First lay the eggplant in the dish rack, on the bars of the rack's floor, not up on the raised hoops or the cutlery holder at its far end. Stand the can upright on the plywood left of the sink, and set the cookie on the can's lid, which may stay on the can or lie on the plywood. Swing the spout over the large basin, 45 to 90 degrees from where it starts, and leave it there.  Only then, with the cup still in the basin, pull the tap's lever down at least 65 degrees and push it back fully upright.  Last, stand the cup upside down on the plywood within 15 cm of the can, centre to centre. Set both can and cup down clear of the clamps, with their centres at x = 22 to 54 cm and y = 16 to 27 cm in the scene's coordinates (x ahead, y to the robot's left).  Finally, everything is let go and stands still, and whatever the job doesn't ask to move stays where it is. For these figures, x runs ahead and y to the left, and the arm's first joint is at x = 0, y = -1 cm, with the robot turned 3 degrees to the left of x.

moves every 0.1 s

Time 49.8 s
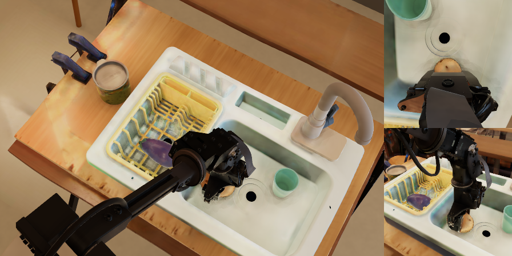C565 R512693314503600501540498592040

R499503499499499501487
R499503500499500501490
R499503500499500501490
R498503500499500501490
R500488501499500500490
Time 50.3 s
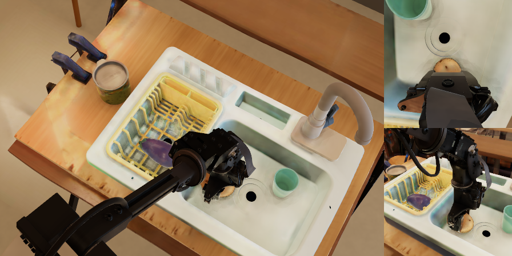C565 R512693314502600500539499592038

R503471502501500499490
R502462501
R503457502502501497490
R502454501
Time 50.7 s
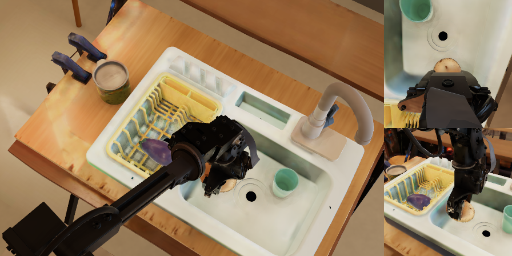C565 R512681314500600498540502592038

R502453500
R502469501502500498490
R502486500
R501495499
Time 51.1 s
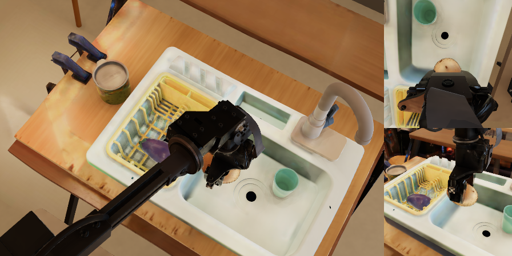C565 R512673314501600499540501592038

R500496500
R500495501
R500495500
R501496500
R501498500
hold
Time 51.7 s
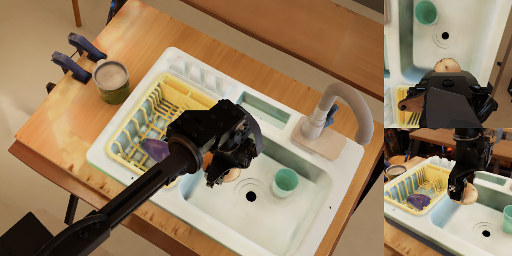C565 R512672314501600500540500592038

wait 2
R490501510
R479502522
R473502529499498500490
R482502520
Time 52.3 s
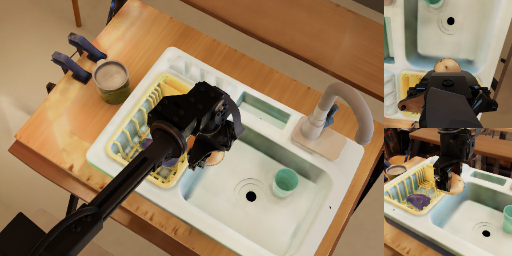C565 R505671321502600501540498592038

R482502519
R478505523
R473505529498498500490
R481505519498497500490
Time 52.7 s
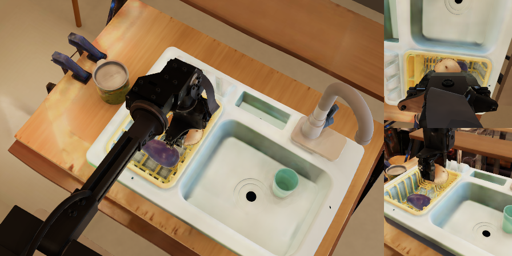C565 R497671329502600501540498592038

R482505519
R478504524
R473504528
R481504518
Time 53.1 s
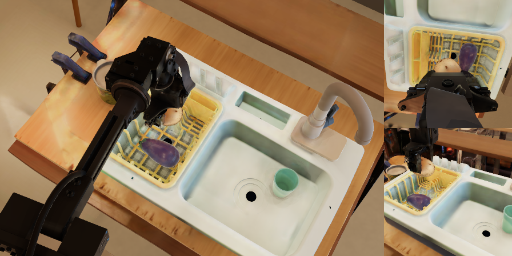C565 R488671338502600501539498592038

R482504518
R479504523
R474505528
R481506518
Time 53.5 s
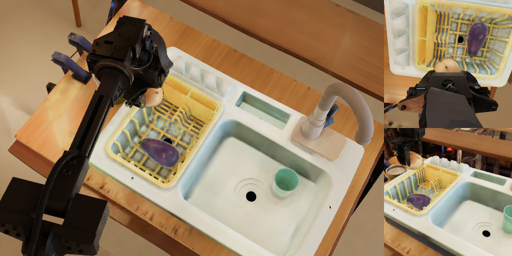C565 R480671346501600501539498592038

R482505518
R478504522
R474505528500499500490
R481506518
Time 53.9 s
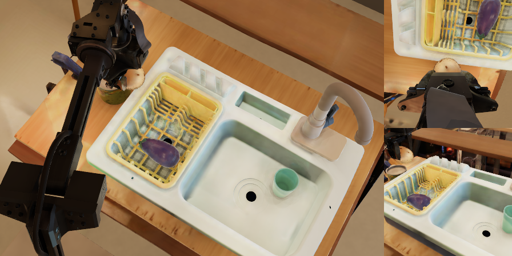C565 R472671354502600502539498592038

R482507517
R478507522
R476510525
R481519516
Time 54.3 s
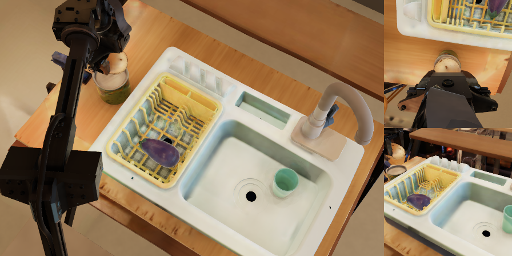C565 R465672361501600502539498592038

R491524507
R497524503
R498521501
R498519500497500500490
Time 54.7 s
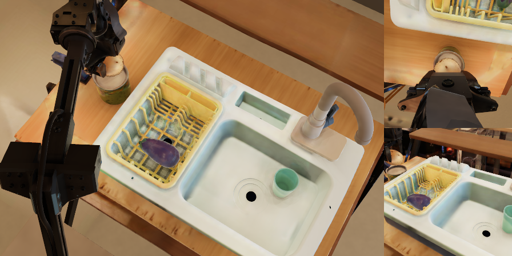C565 R463678363501600502538498592038

R499514500
R500513500
R500513500
R499514500
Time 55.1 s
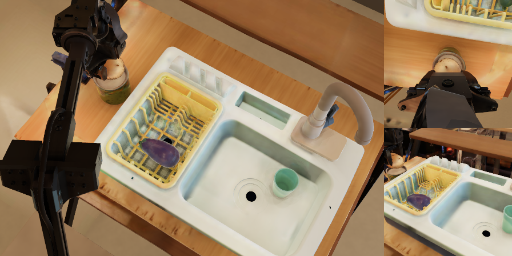C565 R463681363501600501538498592038

R500514499
R499514499
R499511499
R500508499
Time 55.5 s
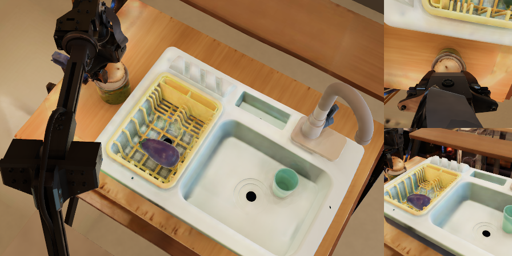C565 R463683363501600501538499592038

R499506500
R499506500
R500506499
R500506500
R500505500
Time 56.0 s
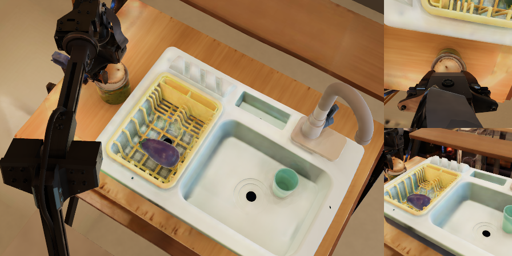C565 R463684363501600500539499592038

R500503500
hold
hold
hold
R500500500500500500514
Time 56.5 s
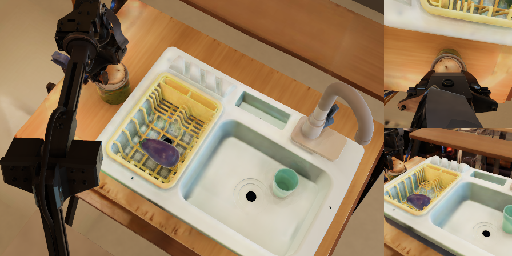C565 R463684363501600500539499592040

R500500500500500500513
R500500500500500500509
hold
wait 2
R501479500502500499500
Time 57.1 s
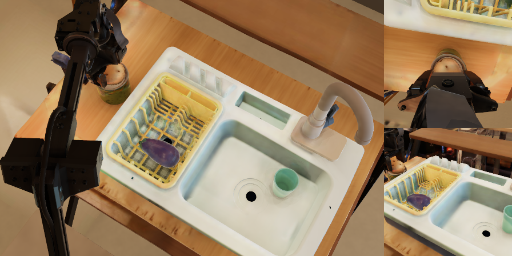C565 R463684363501600499539500592050

R502459501503500499500
R504451497509500498500
R507449494516499497500
R516463485515499498460
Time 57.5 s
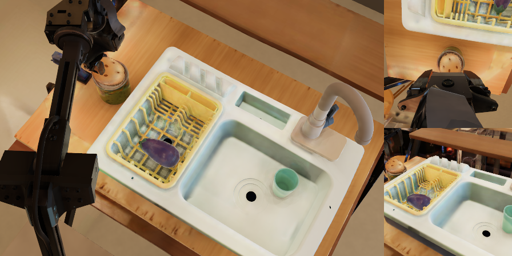C565 R464670362504599511538488592043

R526480479511500499460
R529488479508500499470
R531488478508501499490
R530488477508500499500
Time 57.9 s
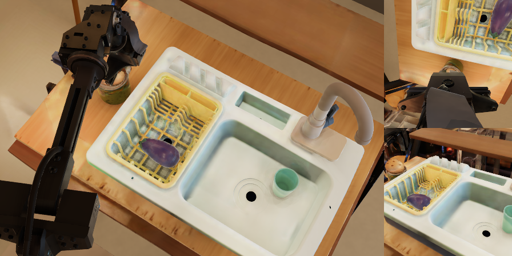C565 R475667354506597522536477590005

R532489476508500499500
R532489477509501499500
R531489477508501499500
R531489476508501499500
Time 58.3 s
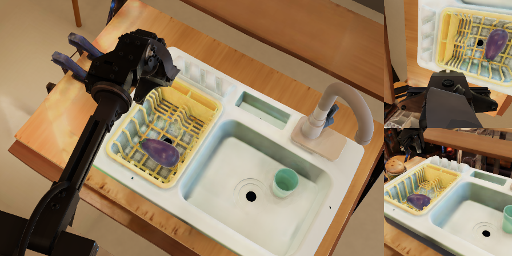C565 R487664346508595531535468588005

R521492485506501499500
R521492484506501499500
R525492481507499499500
R532490476508501498500
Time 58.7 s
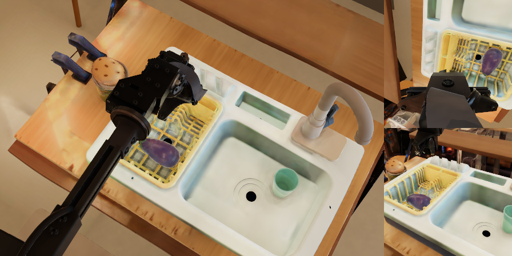C565 R497662340508592539533461586005

R522492484506502499500
R520492485506502499500
R525491481507500498500
R532490476508501498500
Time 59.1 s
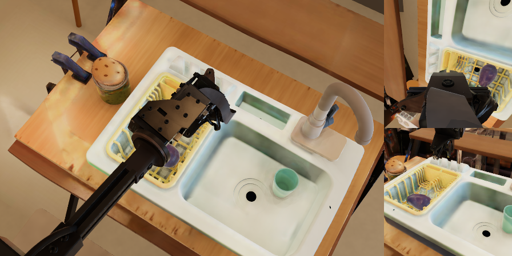C565 R506661334509589546532454583005

R522492483505502498500
R521493484505502498500
R525491482507500498500
R532490477508501498500
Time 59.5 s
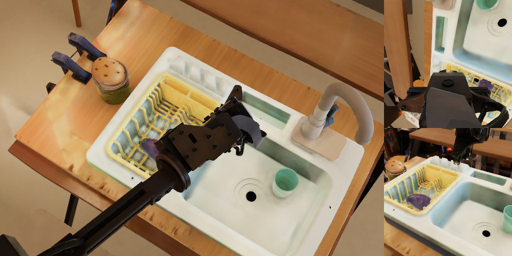C565 R515659328510584553531447579005

R522493483505502499500
R521493484504502499500
R525491482506499499500
R532489478508500498500
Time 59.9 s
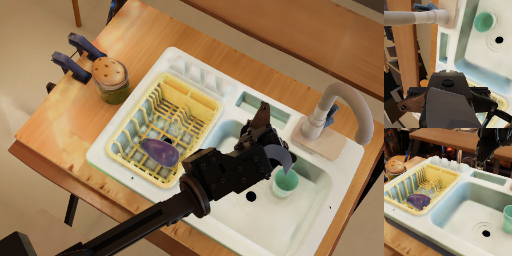C565 R524656321511580559530440575005

R523494484505501499500
R521495485504501500500
R526493482506499499500
R533493476508500498500
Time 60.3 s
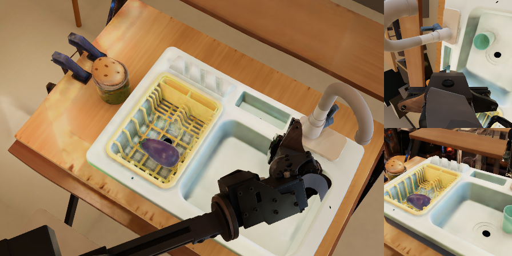C565 R534654315512575565529435570005

R522496483505501499500
R522495485505501499500
R526492484507499498500
R532493480507500498500
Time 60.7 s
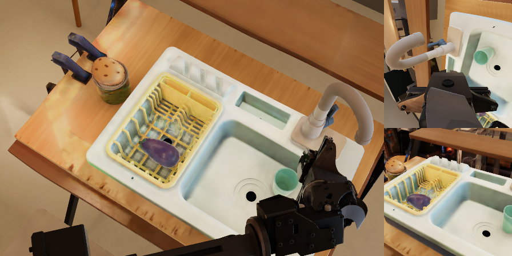C565 R543653309513570571528429565005

R536496483507501499500
R537496491507500498500
R535497494507499498500
R533499504506499499500
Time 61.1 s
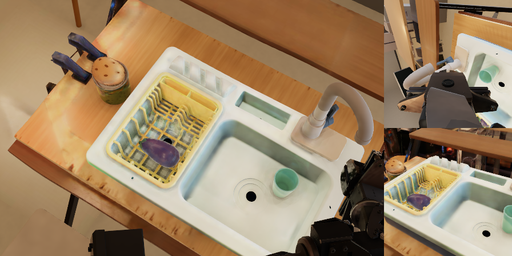C565 R557651307514563576527423558005

R533500513506499499500
R524500516505498499500
R515500524
R510499534500499499500
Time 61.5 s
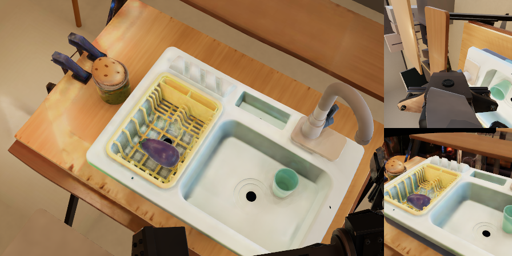C565 R567651313515559580527420554005

R505500525
R492499511500499499500
R485499499499501502500
R477499494497503504500
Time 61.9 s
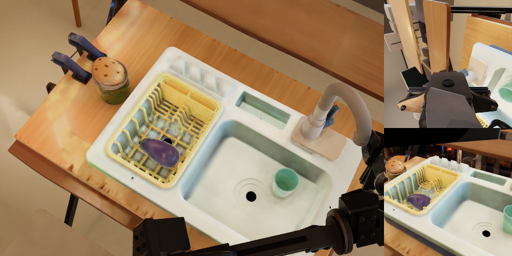C565 R564654318513560579530422555005

R472494492496504504500
R468494495496504506500
R467494499496503506500
R478494503498501503500
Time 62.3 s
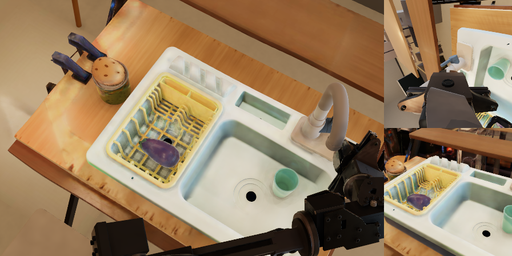C565 R554654315513566574541429557005

R480494507499501502500
R479496509498502503500
R479495509497501503500
R486495507
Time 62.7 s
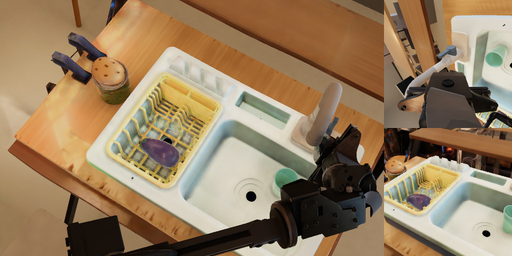C565 R548654317512570571547433558005

R489495507499499501500
R490496507499500502500
R488496508499500501500
R488496508500500501500
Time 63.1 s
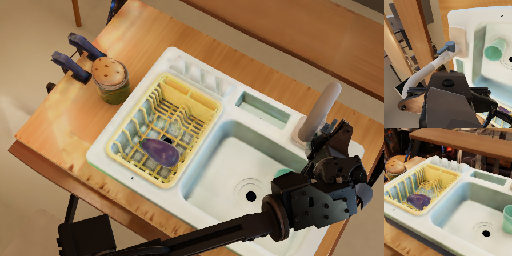C565 R545654318511572569550436558005

R489496508500500501500
R491496507499500501500
R490495508
R492495506
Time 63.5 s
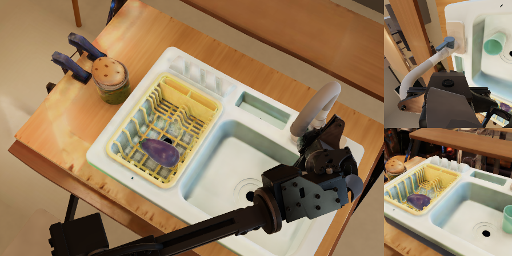C565 R542655320510573568553438559005

R495495504
R496495503
R497495502
R497495502
R497495502
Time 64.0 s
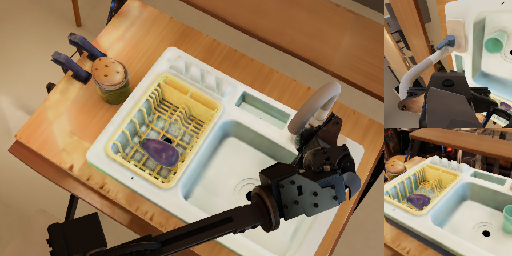C565 R542654320510573568552438559005

R497496502
R498496501
R499498501
hold
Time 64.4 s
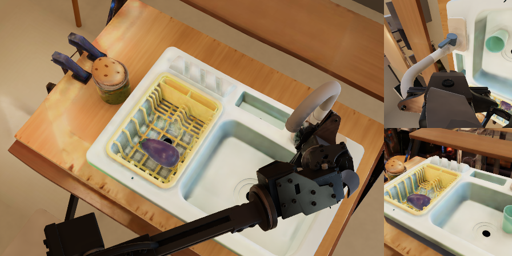C565 R541654321510573568551438559005

hold
R514505499497503505521
R527509498495506509521
R526510499496505507512
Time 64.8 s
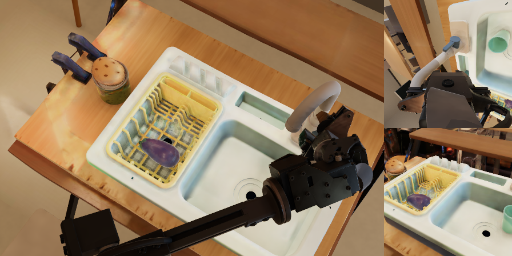C565 R545653322508575566557442558025

R523516498496504507500
R522514498496504507500
R522513498496504506500
R518512497497504505500
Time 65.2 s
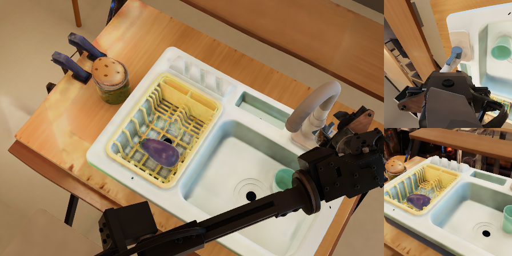C565 R552656323505578562563449559025

R512512499498503503500
R508511501
R506511502
R505511502
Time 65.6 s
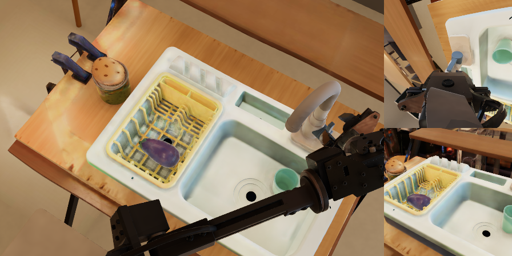C565 R554658324504579562565451558025

R505510503
R504510504
R504509502
R504507500
